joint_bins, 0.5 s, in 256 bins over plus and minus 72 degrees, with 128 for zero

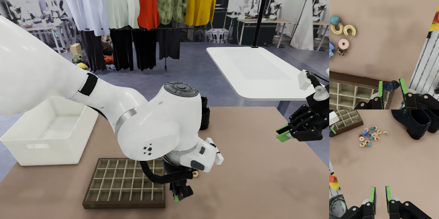R joints -11 -58 -1 -166 37 113 -91, 310 -339 207, 22 53 -82, 92 -38 0, 22. L joints -30 -3 -32 -136 0 135 8, 220 -27 63, -1 0 -100, -93 -37 1, 34. Camera -95 4 577, 82 0 -57, 0 -100 0

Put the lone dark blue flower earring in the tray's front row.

128 128 128 128 128 128 128 63 127 116 133 116 120 129 160 0
